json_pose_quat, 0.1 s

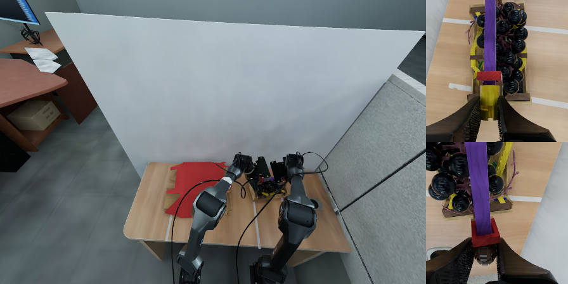R 407 -297 145, 25 -23 -94, 96 17 21, 24. L 374 -126 144, 16 -43 -89, -98 -20 -8, 19. Camera -120 79 924, 69 3 -72, 8 -100 3
{"right": {"position": [0.407, -0.297, 0.145], "rotation": [0.171, 0.646, 0.744, -0.007], "gripper": 0.024}, "left": {"position": [0.374, -0.126, 0.144], "rotation": [0.116, 0.746, -0.622, 0.207], "gripper": 0.019}}

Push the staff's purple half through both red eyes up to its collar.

{"right": {"position": [0.406, -0.289, 0.145], "rotation": [0.162, 0.641, 0.750, -0.003], "gripper": 0.000}, "left": {"gripper": 0.000}}
